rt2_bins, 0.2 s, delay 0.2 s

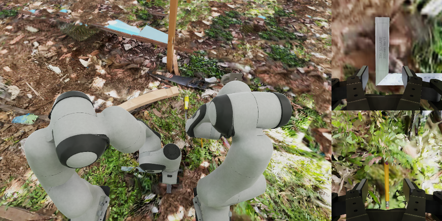R 361 -300 63, 0 0 -100, -7 -100 0, 48. L 125 -88 76, -1 0 -100, 5 100 0, 48. Camera -160 -46 1140, 55 -2 -84, 0 -100 2

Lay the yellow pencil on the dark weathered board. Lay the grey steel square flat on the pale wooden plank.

0 128 128 128 128 128 128 111 128 128 127 128 128 128 111
